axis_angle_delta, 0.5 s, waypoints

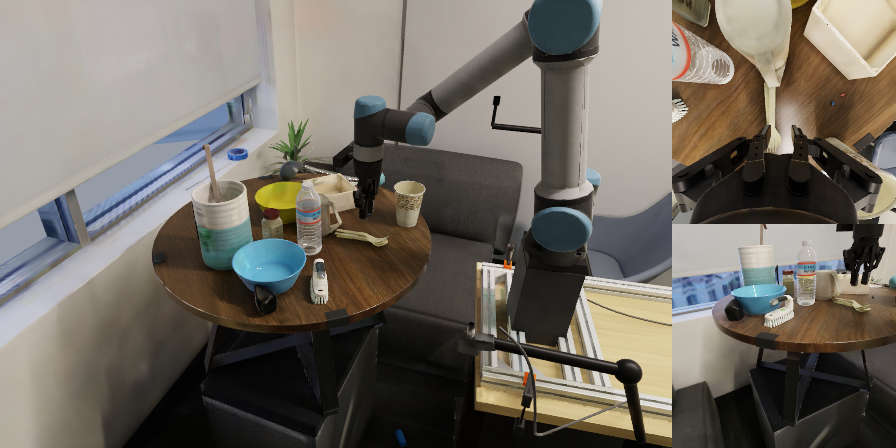R 492 13 86, 0 0 -100, -23 -97 0, 33. Camera 313 1155 733, 19 -84 -51, -97 -22 0

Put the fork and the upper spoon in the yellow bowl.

position: 1.0 2.3 -2.3; rotation: -0.11 0.99 0.09 0.2
